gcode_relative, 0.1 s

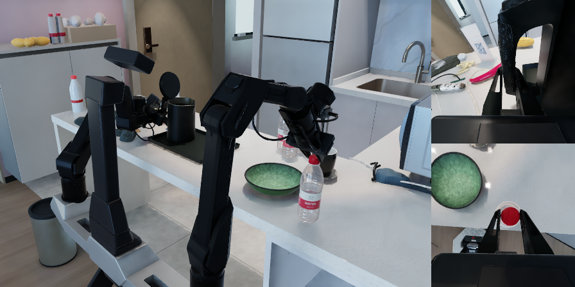R 375 -368 215, 61 3 -80, 4 -100 -1, 30. L 543 511 110, 99 16 -5, 14 -94 -31, 17. Camera -481 -826 644, 66 65 -38, 70 -72 0

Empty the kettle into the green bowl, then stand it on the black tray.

T1 G91 G1 X0.0 Y0.0 Z0.0 A0.0 B0.0 C0.0 S0.0
T2 G91 G1 X1.0 Y-8.7 Z9.9 A3.7 B0.6 C-0.1 S0.0
